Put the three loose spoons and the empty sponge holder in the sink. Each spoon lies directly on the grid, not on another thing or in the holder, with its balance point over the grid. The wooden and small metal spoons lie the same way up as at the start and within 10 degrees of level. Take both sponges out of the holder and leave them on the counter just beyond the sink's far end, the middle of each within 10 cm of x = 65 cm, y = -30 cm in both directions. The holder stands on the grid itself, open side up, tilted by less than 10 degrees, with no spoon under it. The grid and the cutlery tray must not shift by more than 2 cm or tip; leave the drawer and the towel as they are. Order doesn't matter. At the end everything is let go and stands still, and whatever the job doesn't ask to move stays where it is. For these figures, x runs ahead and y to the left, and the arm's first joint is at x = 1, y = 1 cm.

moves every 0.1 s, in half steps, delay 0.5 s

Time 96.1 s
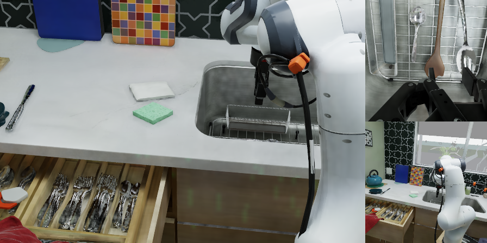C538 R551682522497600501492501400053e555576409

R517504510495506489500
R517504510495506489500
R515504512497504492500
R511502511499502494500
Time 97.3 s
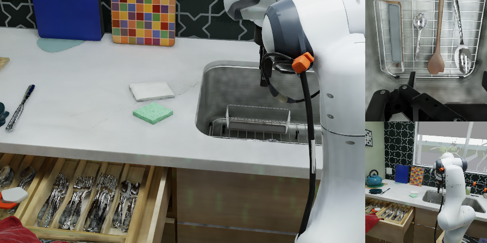C538 R554673524501600500489500401089e555575408

R499498496
R499498496
R499498496
R499498496
R499498496
R499498496
R499498496
R499500496
R499500496
R499502496
R499502496
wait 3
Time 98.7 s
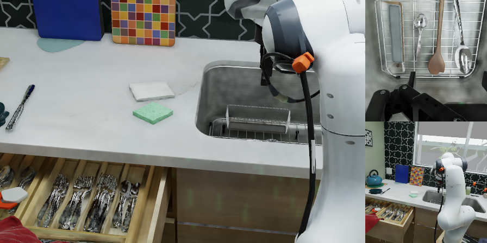C538 R554673524501600500489500401089e556575408

hold
hold
hold
hold
hold
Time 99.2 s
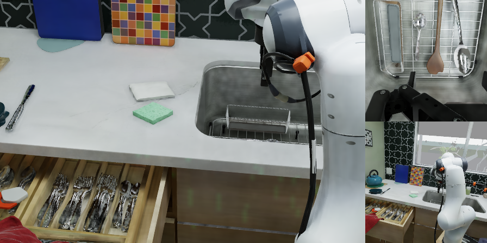C538 R554673524500600500489500401089e556575408

hold
hold
hold
hold
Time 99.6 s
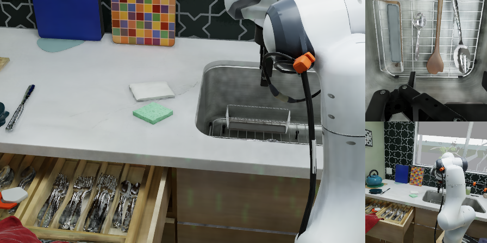C538 R554673524500600500489500401089e556575408

hold
hold
hold
hold
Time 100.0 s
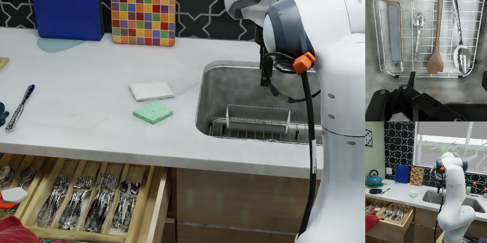C538 R554673524500600500489500401089e556575408

done
